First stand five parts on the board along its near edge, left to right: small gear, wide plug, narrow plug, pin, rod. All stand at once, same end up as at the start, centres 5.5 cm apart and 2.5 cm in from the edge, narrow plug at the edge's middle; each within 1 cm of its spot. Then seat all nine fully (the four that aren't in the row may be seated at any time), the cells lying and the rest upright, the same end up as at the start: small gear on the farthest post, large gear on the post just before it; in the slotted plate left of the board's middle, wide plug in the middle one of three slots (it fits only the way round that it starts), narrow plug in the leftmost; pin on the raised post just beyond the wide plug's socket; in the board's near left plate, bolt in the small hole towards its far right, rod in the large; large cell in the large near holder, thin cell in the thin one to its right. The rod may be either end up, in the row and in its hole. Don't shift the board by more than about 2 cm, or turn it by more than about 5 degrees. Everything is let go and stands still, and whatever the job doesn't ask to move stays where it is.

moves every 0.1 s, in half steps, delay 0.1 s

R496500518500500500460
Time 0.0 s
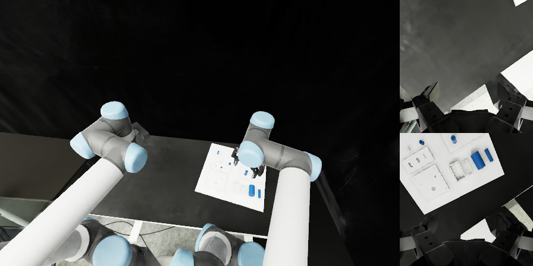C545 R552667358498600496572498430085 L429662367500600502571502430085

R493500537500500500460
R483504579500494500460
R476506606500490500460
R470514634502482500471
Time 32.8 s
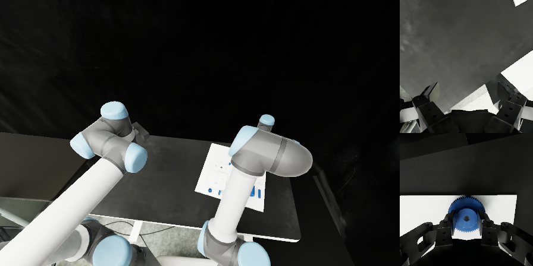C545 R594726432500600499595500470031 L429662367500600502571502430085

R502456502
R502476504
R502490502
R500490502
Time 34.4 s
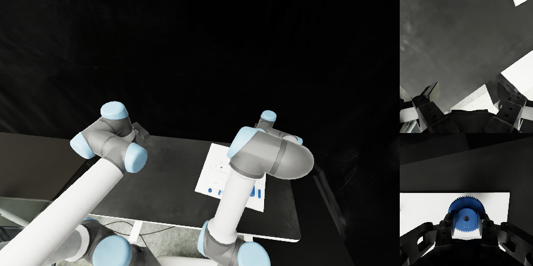C545 R594720432501600500595499470031 L429662367500600502571502430085

R414482500
R378490499
R348500498
R346506498
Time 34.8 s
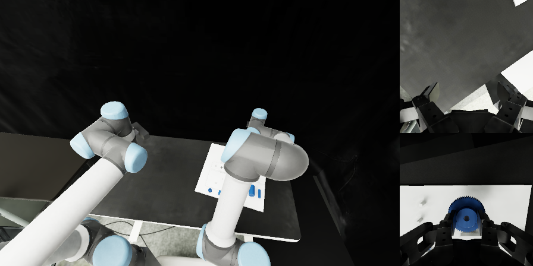C545 R578717432501600500595499470031 L429662367500600502571502430085

R368522498
R394534496
R444542497
R476544496
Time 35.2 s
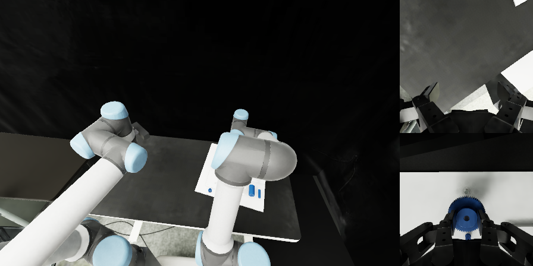C545 R556720433501600501595500470031 L429662367500600502571502430085

R500532496
R500520496
R500510496
R500510496
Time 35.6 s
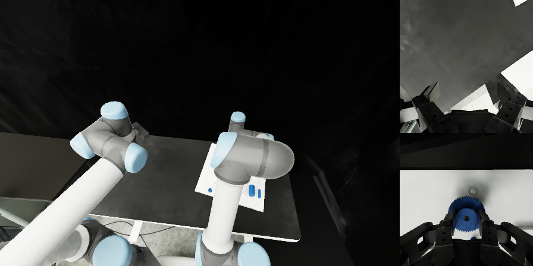C545 R554723433501600501595500470031 L429662367500600502571502430085

R500510496
R500510496
R500506496
R500504498
hold
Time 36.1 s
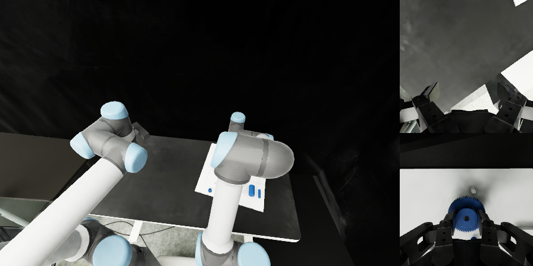C545 R554724432501600500595499470031 L429662367500600502571502430085

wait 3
R500502498
R500504498
R500504498
R500506498
R500506498
R500508500
R502504500
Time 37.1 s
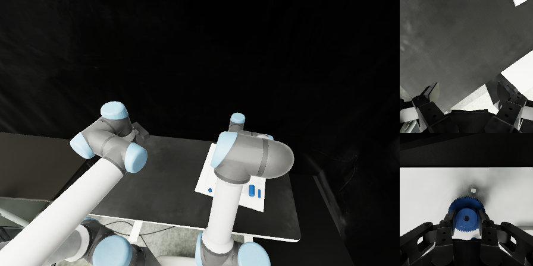C545 R554725432501600500595499470031 L429662367500600502571502430085

hold
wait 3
R500506500
R500512500
R500516500
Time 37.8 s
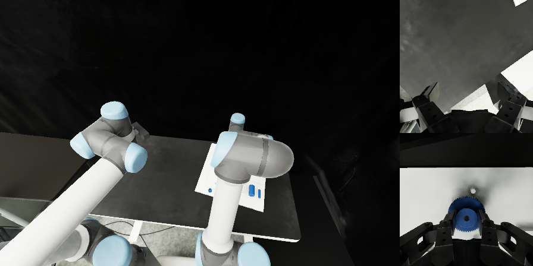C545 R554726432501600500595499470031 L429662367500600502571502430085

R500516500
R500514498
R500516498
R500510500
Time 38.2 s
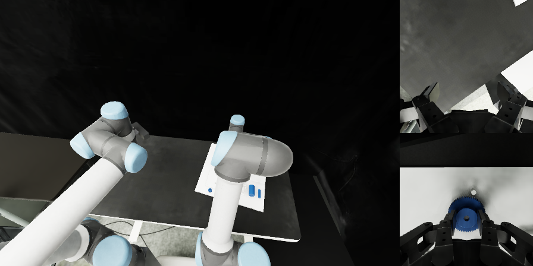C545 R554728432501600500595499470031 L429662367500600502571502430085

R500506500
hold
hold
R500500500500500502514
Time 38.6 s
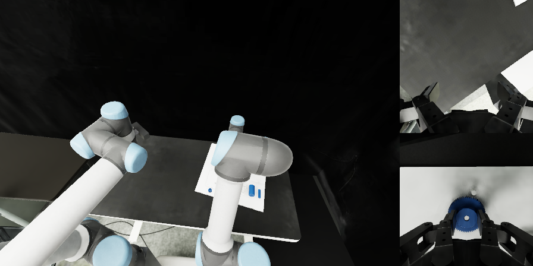C545 R554730432501600500595499470031 L429662367500600502571502430085

R500500500500500502512
R500484500500500500512
R500470498500500500505
R497456472500500500484
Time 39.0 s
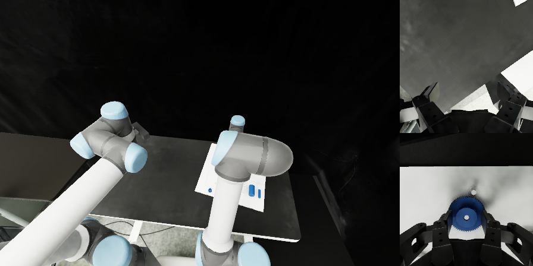C545 R554729432500600500595500470043 L429662367500600502571502430085

R495454445500500500484
R493468421500500498486
R493486417
R493506439
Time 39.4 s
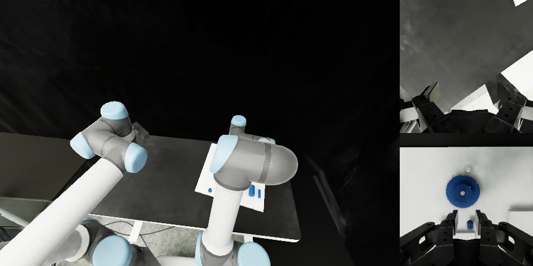C545 R553723421500600499595499470027 L429662367500600502571502430085

R497512466
R501508492
R502502496
hold
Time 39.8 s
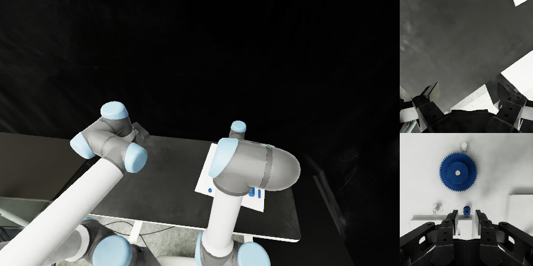C545 R552725415501600499595499470027 L429662367500600502571502430085

hold
hold
R500496502
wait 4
R500514500
R500532500
R500538500
R500534500
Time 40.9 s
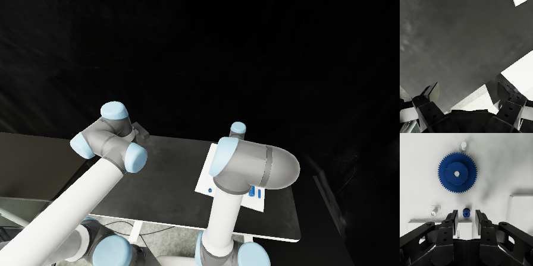C545 R553728415501600500595499470027 L429662367500600502571502430085

R498520498
R498514496
R498506496
R498506498
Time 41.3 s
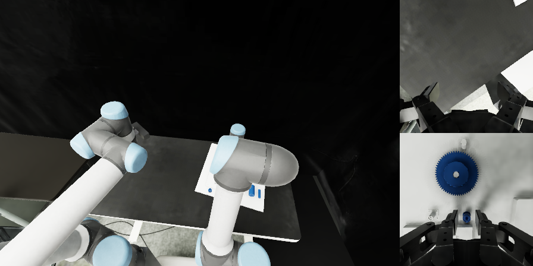C545 R553731415501600500595499470027 L429662367500600502571502430085

R498506498
R498506498
R500504498
R500504498
R500504498
R498504498
R498504498
R498504498
R500504498
R500504498
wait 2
R500502498500500502473
R500500498500500500473
R500498498500500500475
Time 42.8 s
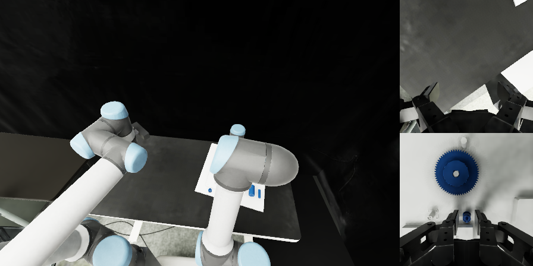C545 R553731415500600500595500470018 L429662367500600502571502430085

R500498500500500500490
R500480500500500500489
R500460500500500500489
R500444500
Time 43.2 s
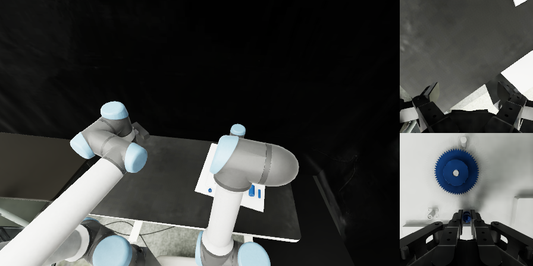C545 R553731415500600499595499470011 L429662367500600502571502430085

R500440502
R500458504
R500478504
R500494504
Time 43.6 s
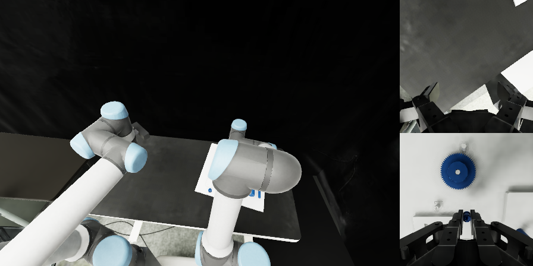C545 R553722415501600499595499470011 L429662367500600502571502430085

R500494504
R500494502
R500494502
R500496502
R500496502
R500496502
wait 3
R502494482
R503490462
R508490416
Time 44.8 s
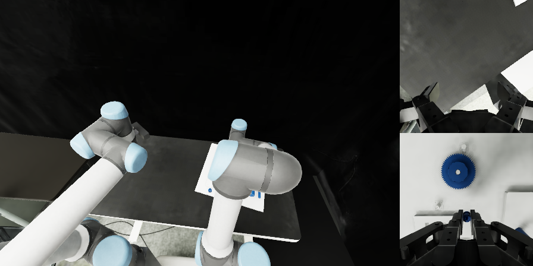C545 R553721413501600500595499470011 L429662367500600502571502430085

R512496385
R515500357
R515500353
R516502349
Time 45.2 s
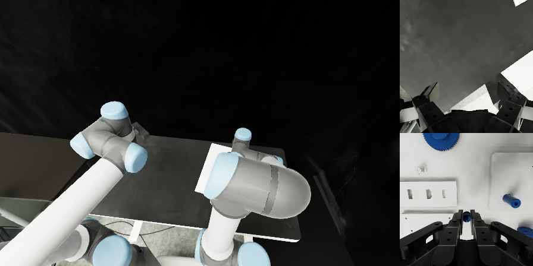C545 R554720393501600500595499470011 L429662367500600502571502430085

R516504347
R515520355
R512532365
R508548410
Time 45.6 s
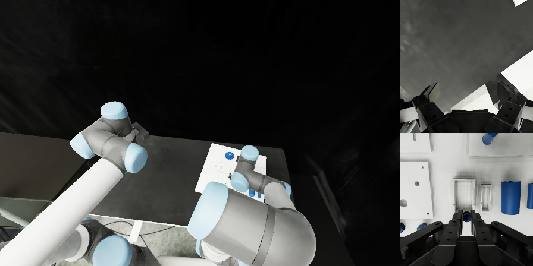C545 R557721366501600500595499470011 L429662367500600502571502430085

R505556448
R502546482
R501532490
R500514496
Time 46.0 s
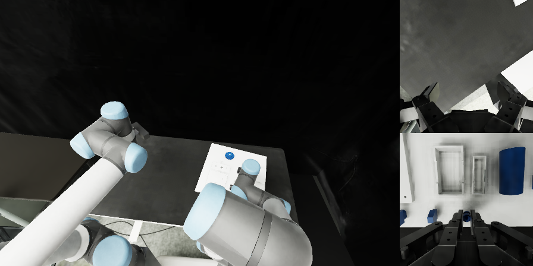C545 R558729357501600500595499470011 L429662367500600502571502430085

R500510496
R498506496
R498506496
R498504496
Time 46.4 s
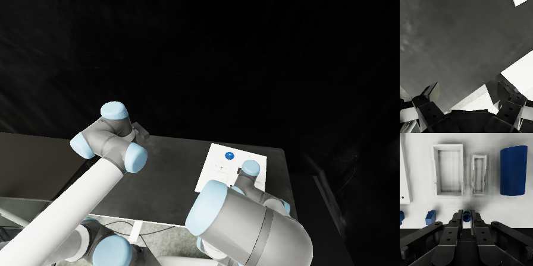C545 R558730357501600500595499470011 L429662367500600502571502430085

R500502496
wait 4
R500502500500500500514
R500500500500500500513
R500482500500500500513
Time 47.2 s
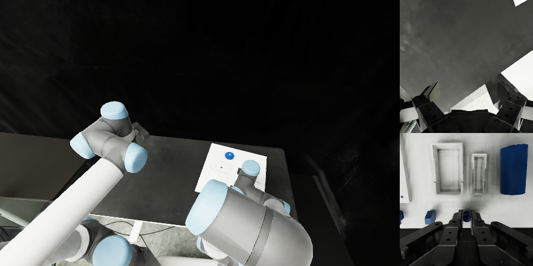C545 R558731357501600500595499470016 L429662367500600502571502430085

R498462500
R516436526
R532424549
R556438589
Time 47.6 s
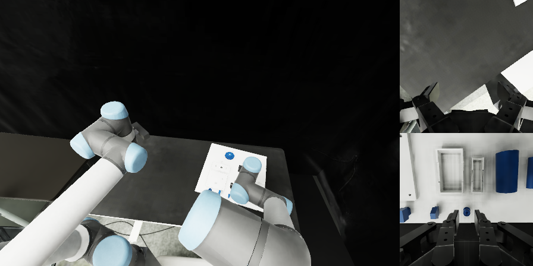C545 R559723359500600499595499470024 L429662367500600502571502430085

R568458611
R579484628
R581490628
R581502628
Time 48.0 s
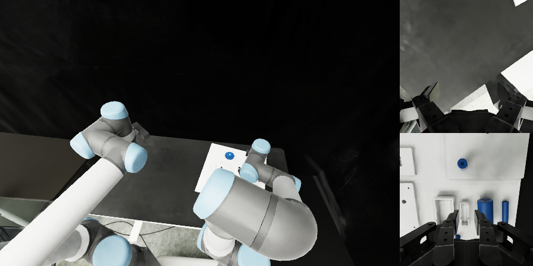C545 R570716375501600500595499470024 L429662367500600502571502430085

R583504628
R572518613
R563526598
R537536560
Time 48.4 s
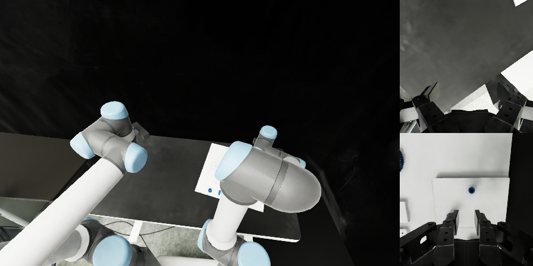C545 R585718400501600500595499470024 L429662367500600502571502430085

R521538532
R505526509
R504512504
hold
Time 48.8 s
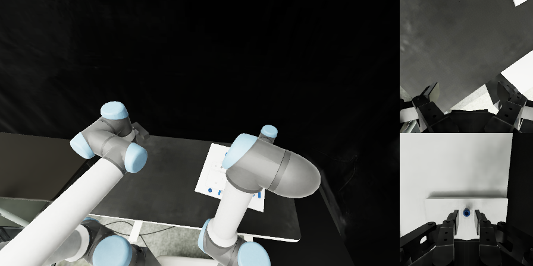C545 R589723406501600500595499470024 L429662367500600502571502430085

hold
R500514500
R500526500
R498532500
R498526500
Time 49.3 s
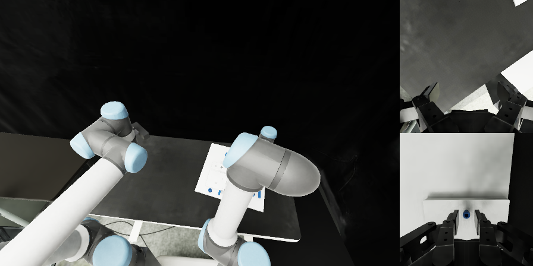C545 R589726406501600500595499470024 L429662367500600502571502430085

R498516498
R498508498
R498504498
hold
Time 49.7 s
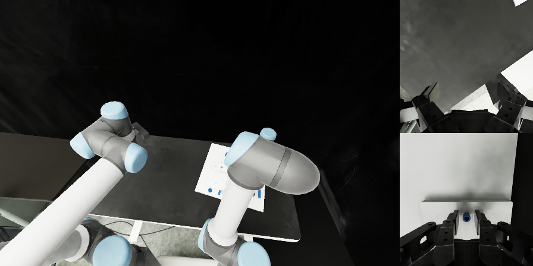C545 R589728406501600500595499470024 L429662367500600502571502430085

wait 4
R500500500500500500476
R500498500500500500476
R500498500500500500478
R500498500500500500490
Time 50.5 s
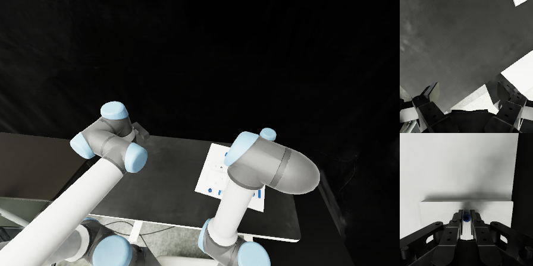C545 R589728406501600500595499470011 L429662367500600502571502430085

R500480500500500500489
R500460500500500500489
R500444502
R502440502
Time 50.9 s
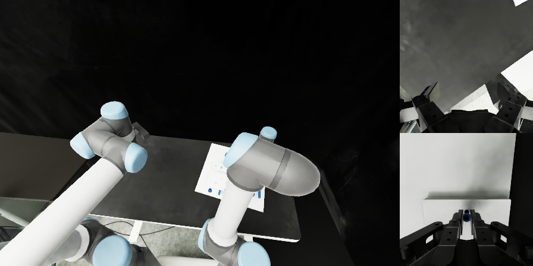C545 R589725405500600499595500470011 L429662367500600502571502430085

R502458502
R502478502
R502494504
R502494504
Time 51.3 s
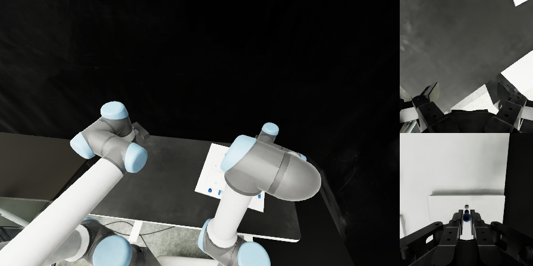C545 R589719405500600499595500470011 L429662367500600502571502430085

R502494502
R502494502
R502494502
R502494502
R502494502
R502494502
R500496502
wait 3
R486482497
R473468492
R424466473
